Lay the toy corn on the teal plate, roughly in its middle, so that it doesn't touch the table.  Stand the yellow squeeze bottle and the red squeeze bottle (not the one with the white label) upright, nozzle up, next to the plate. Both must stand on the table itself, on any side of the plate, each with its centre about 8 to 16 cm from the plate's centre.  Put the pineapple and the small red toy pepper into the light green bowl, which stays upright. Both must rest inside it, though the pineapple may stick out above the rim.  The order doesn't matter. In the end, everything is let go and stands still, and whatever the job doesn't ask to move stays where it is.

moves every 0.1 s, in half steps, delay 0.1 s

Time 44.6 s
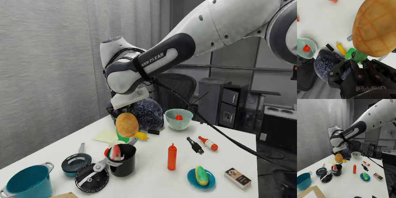C519 R474579411503595530414518452023e572492331

R502506495
R496506502
R495502504
R494500505
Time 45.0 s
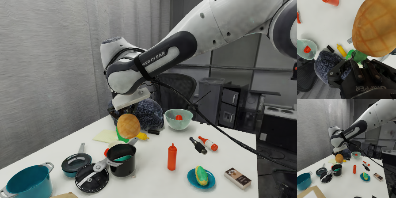C519 R475579410504596529415518451023e573490330

R494500505
R494500505
R494500505
R494500505
R494500505
R494500505
R494500505
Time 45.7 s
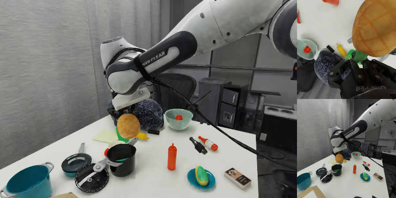C519 R475579410504596529415518451023e573490330

R495502504
R495502502
R496504502
R496504502
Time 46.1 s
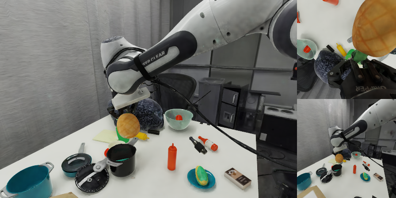C519 R474579411503596529414518452023e573490330

R496504502
R497504503
R499504503
hold
hold
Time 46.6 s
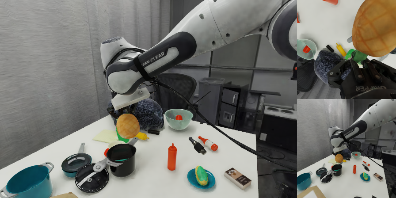C519 R474579411503596529414518452023e572491331

hold
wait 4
R522498519504506500490
R541496539508512503490
R577494571516522506490
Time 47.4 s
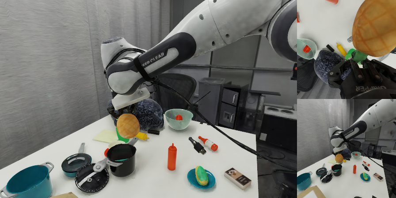C519 R475579414503595531414518453023e573490331

R610494589523530507490
R636488599527536506490
R652480601529538507490
R657478597529538507490
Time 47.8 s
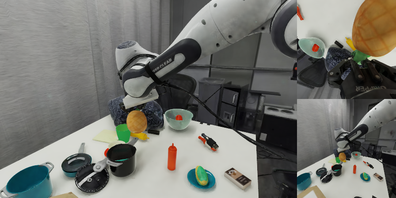C519 R489579432504590543406518470023e576487333

R655478593527538507490
R653480587527538507490
R648480585528538509490
R644480587530536509490
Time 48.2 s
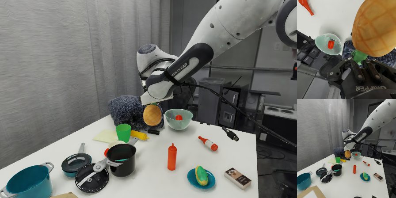C519 R511577452510583555402516492023e579483334

R639482587530536509490
R636482588530536509490
R631486593530536509490
R626488597530536509490
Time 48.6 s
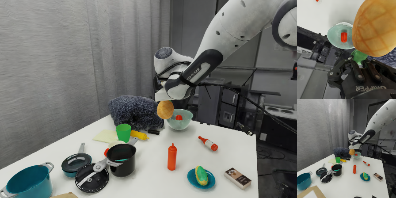C519 R533574469517575564402511514023e581483336

R622492601532536508490
R606506591530532509490
R588520584529528507490
R552554558521518504490
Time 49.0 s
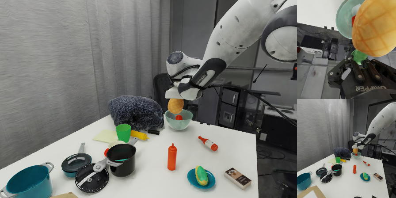C519 R553573484526567569406503533023e580488340

R523582536513508501490
R498594516508502499490
R487592506506498499490
R486572502
